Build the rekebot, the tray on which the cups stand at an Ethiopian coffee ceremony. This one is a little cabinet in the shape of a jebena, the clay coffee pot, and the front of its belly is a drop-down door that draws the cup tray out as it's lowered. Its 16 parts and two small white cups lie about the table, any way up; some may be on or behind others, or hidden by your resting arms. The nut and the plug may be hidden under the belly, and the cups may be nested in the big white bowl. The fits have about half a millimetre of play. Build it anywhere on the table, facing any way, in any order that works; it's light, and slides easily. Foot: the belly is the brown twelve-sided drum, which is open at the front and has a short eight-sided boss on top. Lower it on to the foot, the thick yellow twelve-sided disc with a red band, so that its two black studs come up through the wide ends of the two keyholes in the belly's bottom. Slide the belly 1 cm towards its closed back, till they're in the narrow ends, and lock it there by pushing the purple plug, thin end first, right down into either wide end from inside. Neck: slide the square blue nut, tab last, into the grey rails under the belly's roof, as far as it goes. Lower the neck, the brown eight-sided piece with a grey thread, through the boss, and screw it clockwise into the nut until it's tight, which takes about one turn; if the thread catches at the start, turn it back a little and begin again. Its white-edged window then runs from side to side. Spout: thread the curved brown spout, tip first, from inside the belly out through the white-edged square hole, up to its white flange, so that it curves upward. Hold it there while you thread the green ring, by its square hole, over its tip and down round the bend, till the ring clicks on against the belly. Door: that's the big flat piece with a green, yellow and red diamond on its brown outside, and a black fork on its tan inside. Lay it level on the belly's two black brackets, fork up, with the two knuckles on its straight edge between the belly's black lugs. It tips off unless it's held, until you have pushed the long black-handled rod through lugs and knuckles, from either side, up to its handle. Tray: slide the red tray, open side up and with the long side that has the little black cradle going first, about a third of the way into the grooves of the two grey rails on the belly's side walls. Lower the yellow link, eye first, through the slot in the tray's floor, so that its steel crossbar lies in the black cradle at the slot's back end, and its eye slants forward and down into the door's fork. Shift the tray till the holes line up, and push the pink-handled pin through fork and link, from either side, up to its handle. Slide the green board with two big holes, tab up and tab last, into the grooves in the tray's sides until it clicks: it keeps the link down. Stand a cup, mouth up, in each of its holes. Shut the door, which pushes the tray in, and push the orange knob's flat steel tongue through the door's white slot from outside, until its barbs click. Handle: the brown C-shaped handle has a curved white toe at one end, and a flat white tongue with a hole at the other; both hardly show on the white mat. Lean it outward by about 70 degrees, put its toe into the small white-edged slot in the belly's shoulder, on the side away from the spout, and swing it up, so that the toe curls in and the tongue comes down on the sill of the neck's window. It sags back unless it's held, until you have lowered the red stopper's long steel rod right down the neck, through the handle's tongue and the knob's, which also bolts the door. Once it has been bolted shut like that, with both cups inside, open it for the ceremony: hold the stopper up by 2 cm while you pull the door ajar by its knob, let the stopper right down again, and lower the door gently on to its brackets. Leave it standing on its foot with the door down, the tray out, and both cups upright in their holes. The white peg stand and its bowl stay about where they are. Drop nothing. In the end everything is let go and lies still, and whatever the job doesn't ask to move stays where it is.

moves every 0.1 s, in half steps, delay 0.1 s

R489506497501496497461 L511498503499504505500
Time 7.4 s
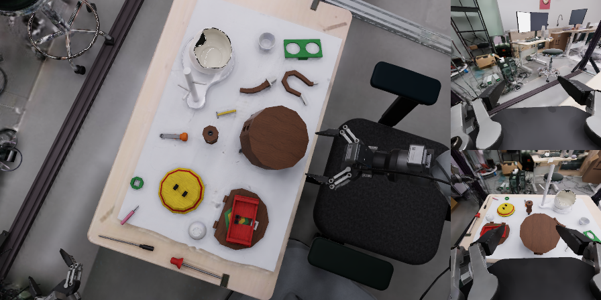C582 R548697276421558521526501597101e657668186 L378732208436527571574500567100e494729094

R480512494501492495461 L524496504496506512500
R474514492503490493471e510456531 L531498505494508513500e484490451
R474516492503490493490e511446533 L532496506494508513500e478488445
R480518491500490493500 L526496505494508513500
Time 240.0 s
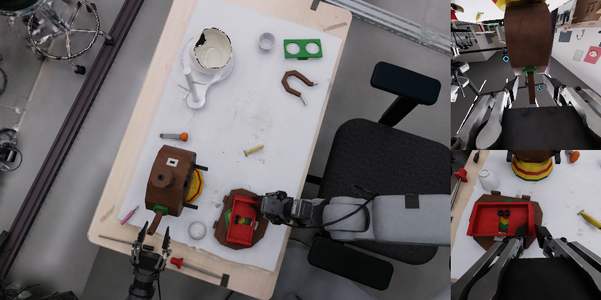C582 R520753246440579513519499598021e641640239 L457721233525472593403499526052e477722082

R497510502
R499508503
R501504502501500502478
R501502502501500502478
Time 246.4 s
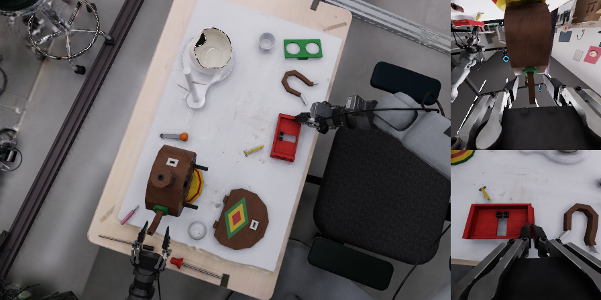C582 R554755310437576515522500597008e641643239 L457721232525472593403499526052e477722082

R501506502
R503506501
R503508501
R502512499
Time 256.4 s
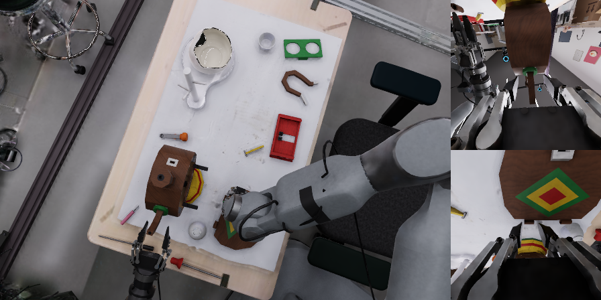C582 R501753248478597509464501407035e584628269 L457721232525472593403499526052e477722082

R498510504
R498510504
R498510504e486492499
R498510501e484492500
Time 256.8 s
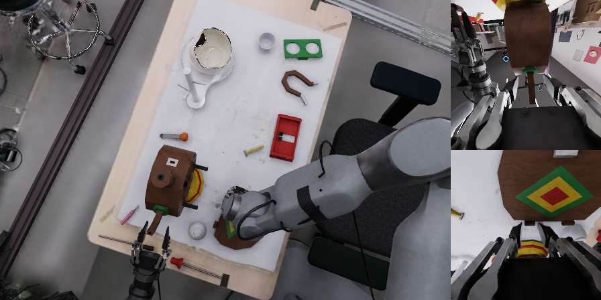C582 R500755248479597509464501407035e582629270 L457721232525472593403499526052e477722082

R498508504
R498508504
R498510504
R498510504
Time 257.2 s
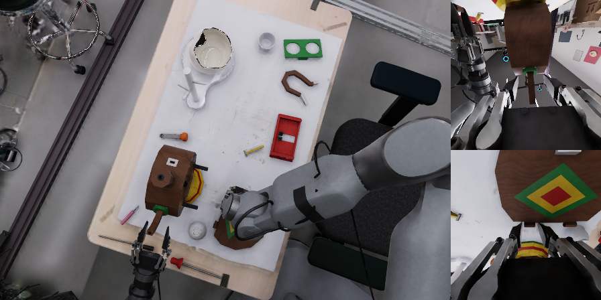C582 R500757248479597509464501407035e580628270 L457721232525472593403499526052e477722082

R499506503500502500464
R499502503500502500464
R499500503500500500476
R499500503500500500479
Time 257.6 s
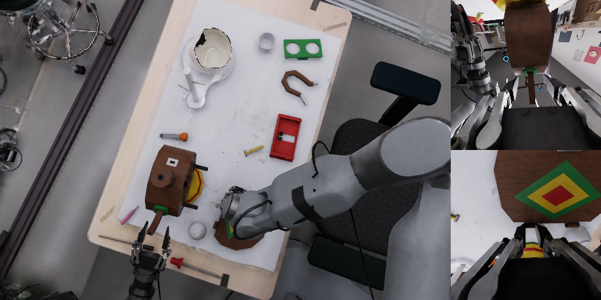C582 R500758249479597509464501407022e580628270 L457721232525472593403499526052e477722082

R499500503500500500479
R499500503500500500479
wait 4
R499488503
R501476502
R499470498
R498470497
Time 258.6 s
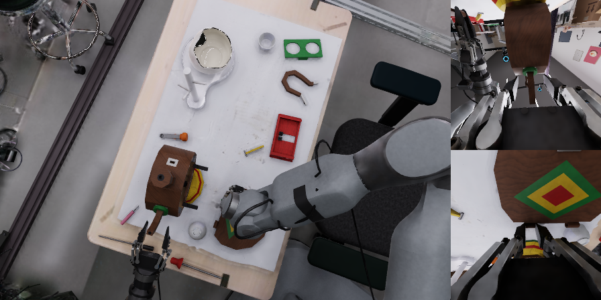C582 R500755249479597509464501407022e581627269 L457721232525472593403499526052e477722082

R496468498
R499470498
R499482498
R498492497e496486498
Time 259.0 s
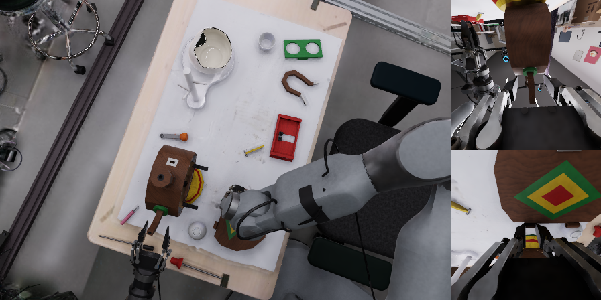C582 R500750249479597509464501407022e583625269 L457721232525472593403499526052e477722082

R498498497e492488498
hold
hold
hold
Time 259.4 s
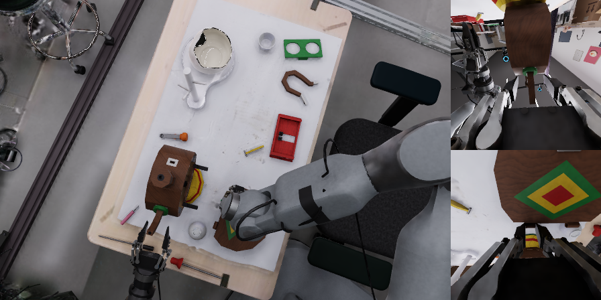C582 R500749249479597509464501407022e583624268 L457721232525472593403499526052e477722082

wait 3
R494496501499500503490e507502500
R480488512497500511490e525508499
R458474528497502523490e552518497
R445458548498502532490e573528493
R441444564498502539490e591536484
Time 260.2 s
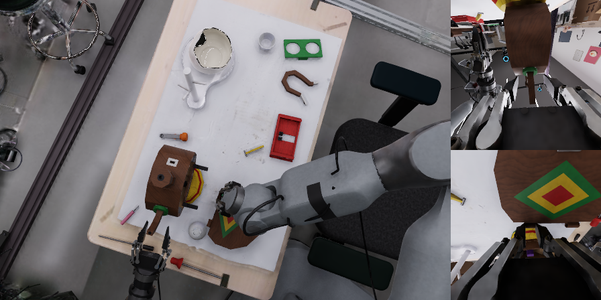C582 R493746252468594507465495407022e590626268 L457721232525472593403499526052e477722082

R449430582500502542490e603544477
R465422596504502542490e610550466
R486418604508502540490e611556456
R512420608510504536490e608560446
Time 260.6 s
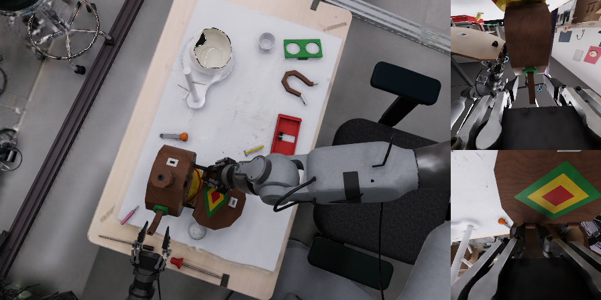C582 R484731268441580508469486406022e611635262 L457721232525472593403499526052e477722082

R536428609513504529490e601560436
R558440603515504524490e591558430
R575456592513506518490e580554428
R579470576510508513490e566550432
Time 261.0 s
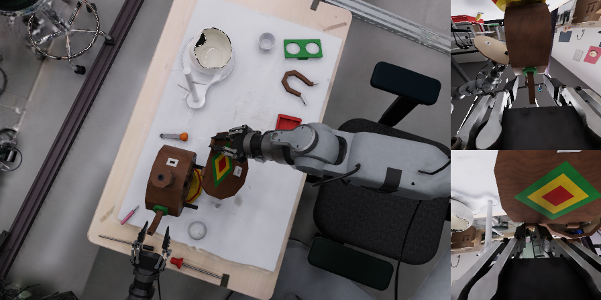C582 R492717288426565515471489405022e631647249 L457721232525472593403499526052e477722082

R572480561509506506490e551542441
R560486545507504503490e536530455
R537492529504504502490e520518471
R517498513e509506488
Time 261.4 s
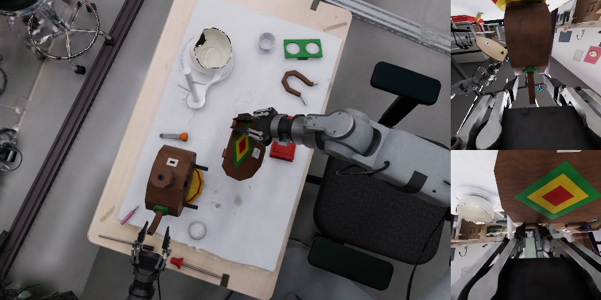C582 R505713299424561521469493405022e640654239 L457721232525472593403499526052e477722082

R505500504
hold
hold
hold
